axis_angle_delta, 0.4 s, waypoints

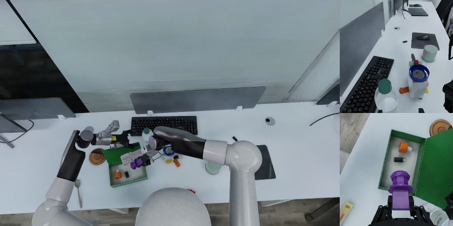R 379 152 202, -6 45 -89, 91 38 13, 30. L 497 189 219, 19 -82 -53, -97 -22 1, 68. Camera 55 -5 1252, 50 0 -87, -4 -100 -2

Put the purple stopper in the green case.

right position: -1.1 1.2 -8.7; rotation: 0.37 0.63 -0.69 14.4; gripper: 0.0
left position: -0.2 -0.3 0.2; rotation: -0.52 -0.17 -0.84 0.7; gripper: 6.9
